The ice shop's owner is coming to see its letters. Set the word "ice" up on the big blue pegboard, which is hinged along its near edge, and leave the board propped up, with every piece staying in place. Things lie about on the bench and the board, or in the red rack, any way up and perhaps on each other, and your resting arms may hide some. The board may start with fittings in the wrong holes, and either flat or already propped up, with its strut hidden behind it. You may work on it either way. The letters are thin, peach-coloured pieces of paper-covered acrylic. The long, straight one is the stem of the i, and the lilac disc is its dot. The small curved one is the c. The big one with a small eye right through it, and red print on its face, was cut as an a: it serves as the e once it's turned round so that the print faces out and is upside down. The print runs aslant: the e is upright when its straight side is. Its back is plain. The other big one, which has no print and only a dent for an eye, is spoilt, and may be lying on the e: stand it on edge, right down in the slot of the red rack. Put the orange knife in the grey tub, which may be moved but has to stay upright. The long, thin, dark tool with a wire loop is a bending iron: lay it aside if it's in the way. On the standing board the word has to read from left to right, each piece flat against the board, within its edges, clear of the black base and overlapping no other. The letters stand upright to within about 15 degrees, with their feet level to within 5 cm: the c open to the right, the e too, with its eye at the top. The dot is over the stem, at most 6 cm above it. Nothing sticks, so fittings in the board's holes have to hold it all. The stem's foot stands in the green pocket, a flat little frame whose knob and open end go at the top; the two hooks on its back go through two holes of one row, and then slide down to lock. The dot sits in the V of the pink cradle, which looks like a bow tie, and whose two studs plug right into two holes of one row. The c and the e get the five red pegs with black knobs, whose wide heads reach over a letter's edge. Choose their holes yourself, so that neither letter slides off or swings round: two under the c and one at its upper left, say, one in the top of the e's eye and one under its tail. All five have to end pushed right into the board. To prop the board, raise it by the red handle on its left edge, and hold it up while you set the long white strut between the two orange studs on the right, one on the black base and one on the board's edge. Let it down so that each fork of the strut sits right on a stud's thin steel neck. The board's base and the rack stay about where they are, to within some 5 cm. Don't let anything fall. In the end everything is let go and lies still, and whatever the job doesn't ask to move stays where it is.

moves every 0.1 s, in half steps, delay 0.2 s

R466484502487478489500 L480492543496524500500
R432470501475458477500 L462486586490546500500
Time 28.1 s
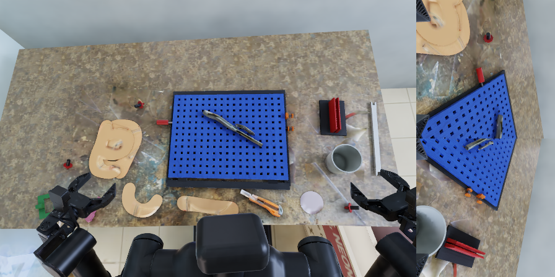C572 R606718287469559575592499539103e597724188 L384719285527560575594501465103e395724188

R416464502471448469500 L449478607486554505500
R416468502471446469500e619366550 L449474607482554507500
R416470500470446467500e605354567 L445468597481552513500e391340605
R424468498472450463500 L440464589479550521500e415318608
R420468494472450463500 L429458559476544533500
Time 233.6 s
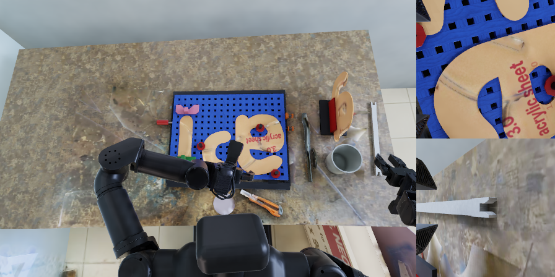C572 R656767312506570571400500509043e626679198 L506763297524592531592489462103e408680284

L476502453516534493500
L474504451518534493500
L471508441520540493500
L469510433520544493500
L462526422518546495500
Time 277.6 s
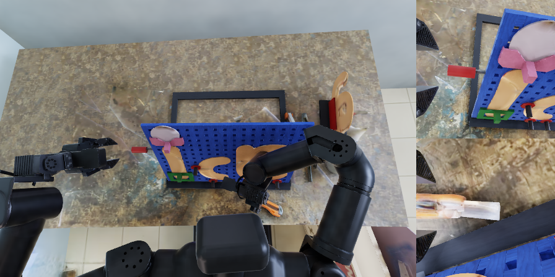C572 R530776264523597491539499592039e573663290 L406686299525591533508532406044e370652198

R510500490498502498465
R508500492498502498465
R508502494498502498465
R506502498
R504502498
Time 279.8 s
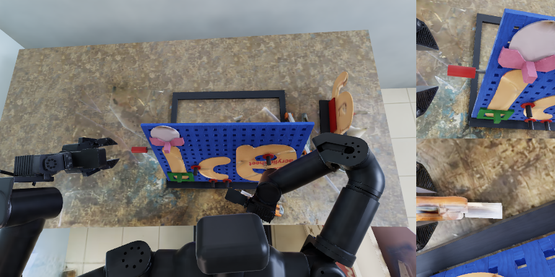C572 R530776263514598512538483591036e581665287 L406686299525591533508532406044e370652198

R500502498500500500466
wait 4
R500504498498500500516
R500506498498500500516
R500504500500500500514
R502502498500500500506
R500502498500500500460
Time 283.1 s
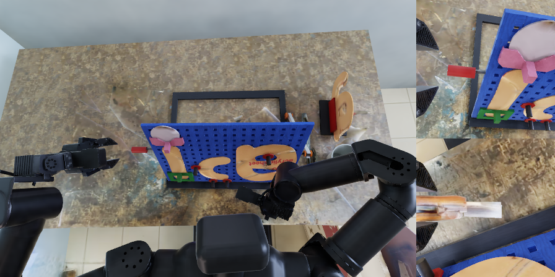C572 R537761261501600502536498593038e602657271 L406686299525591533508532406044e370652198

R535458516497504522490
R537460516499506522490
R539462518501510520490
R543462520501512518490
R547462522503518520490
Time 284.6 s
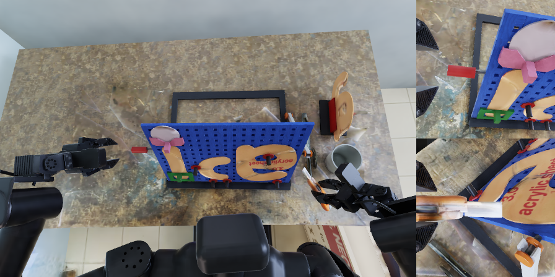C572 R579732276458587526571513570038e620685186 L406686299525591533508532406044e370652198

R608470535523524513490
R618472534527524511490
R622472536531522511490
R624474536533520510490
R624474534532520508490
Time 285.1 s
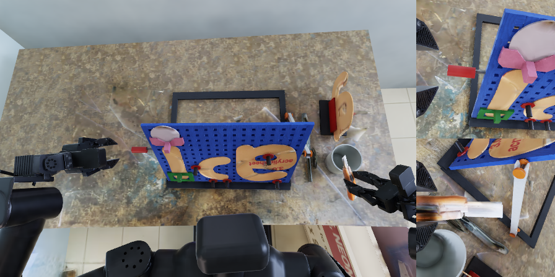C572 R607724285459575552582506557038e613687174 L406686299525591533508532406044e370652198

R573486519520512505490
R524496505506504504490e496520504
hold
hold
hold
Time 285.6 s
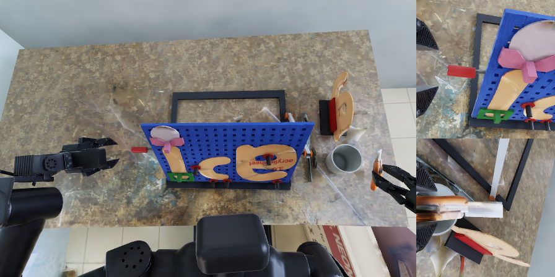C572 R622720290461564566586501550038e611693174 L406686299525591533508532406044e370652198

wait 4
R482504533
R463506566
R446504583
R446502583
R446504583
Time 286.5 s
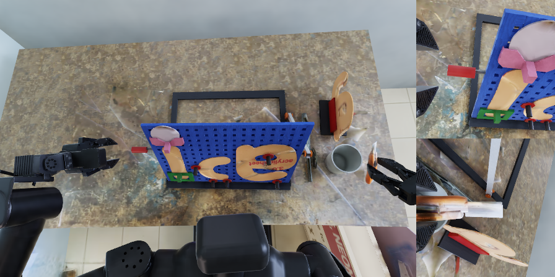C572 R617722300461564566587502549038e615693180 L406686299525591533508532406044e370652198

R448506583
R465532556
R481558529
R498578502e488528491
R503582488e481530481
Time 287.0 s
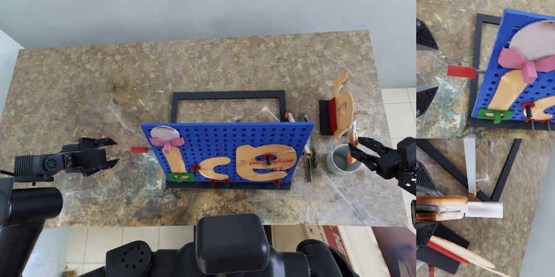C572 R608728316461564566586501550038e620694192 L406686299525591533508532406044e370652198

R505582484
R505580484
R505574486
R503562488
R504544492
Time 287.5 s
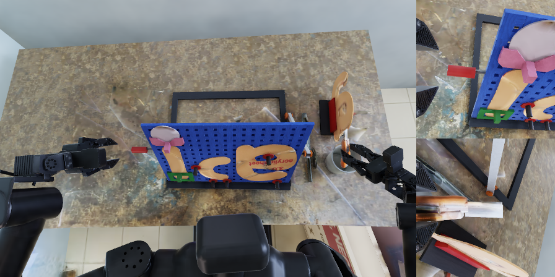C572 R609747313461564566586501551038e617699189 L406686299525591533508532406044e370652198

R502532494
R502516496
R500506498
hold
hold
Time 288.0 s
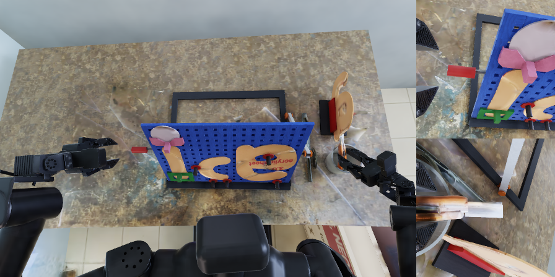C572 R609753312460564565586502551038e616700188 L406686299525591533508532406044e370652198

R500500500500502500514
R500500500500502500511
R498500500500500500509
R500500500
hold
hold
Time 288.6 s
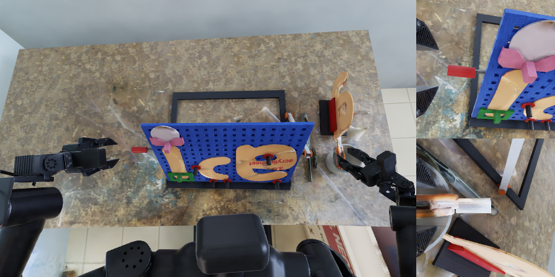C572 R610754312461564566587502550047e616700187 L406686299525591533508532406044e370652198

hold
R509478484
R520458465
R528446459
R528448459
R522440457500488500500
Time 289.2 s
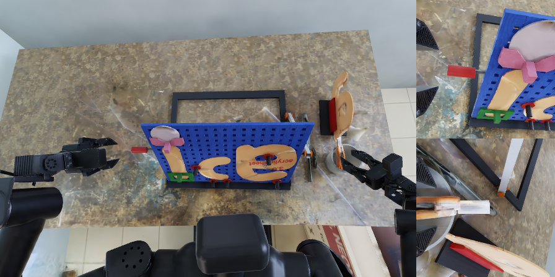C572 R612747307460564565586502550047e615698184 L406686299525591533508532406044e370652198

R520432455500476500500
R522424459502468496500
R520422461502460496500
R518420463502458498500
R518420463500458498500
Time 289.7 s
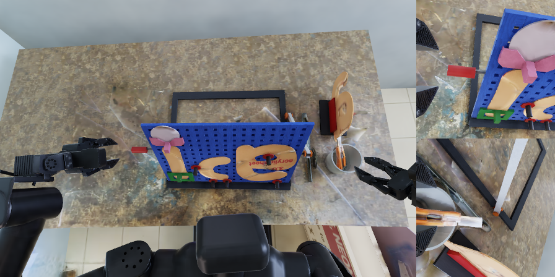C572 R615730295445564554571502570047e616693182 L406686299525591533508532406044e370652198

R513452479500476498500
R510484500
hold
hold
hold
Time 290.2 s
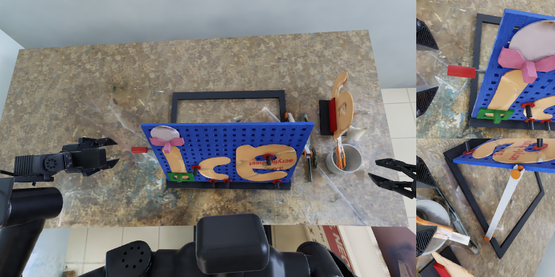C572 R618720291437564543557501582047e620688187 L406686299525591533508532406044e370652198

hold
hold
hold
hold
hold
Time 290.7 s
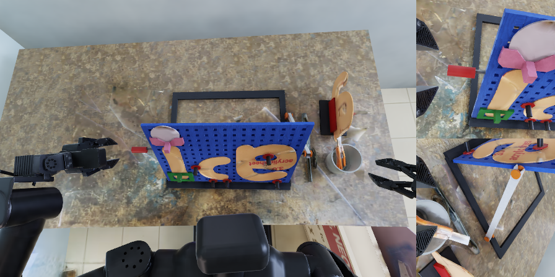C572 R618720291437565543557501582047e620688187 L406686299525591533508532406044e370652198

hold
hold
hold
hold
hold
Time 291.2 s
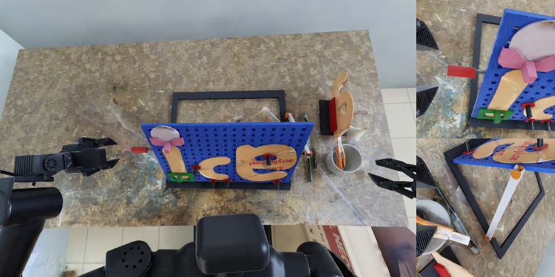C572 R618720291437565543557502582047e620688187 L406686299525591533508532406044e370652198

done
